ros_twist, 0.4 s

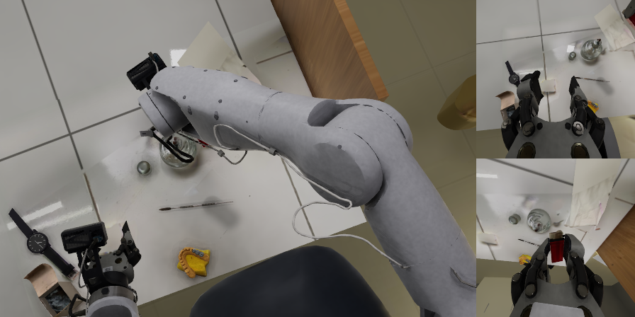R 499 -11 150, 14 -5 -99, 25 -97 8, 26. L 345 205 165, 79 -10 -61, -12 -99 0, 53. Camera 194 9 1265, 17 -7 -98, -37 -93 0

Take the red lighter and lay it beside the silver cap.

right_twist: {linear: {x: -0.066, y: 0.119, z: -0.009}, angular: {x: 0.06, y: 0.09, z: -0.38}}
right_gripper: {position: 0.000}
left_twist: {linear: {x: -0.009, y: -0.070, z: -0.009}, angular: {x: 0.01, y: -0.03, z: 0.01}}
left_gripper: {position: 0.053}
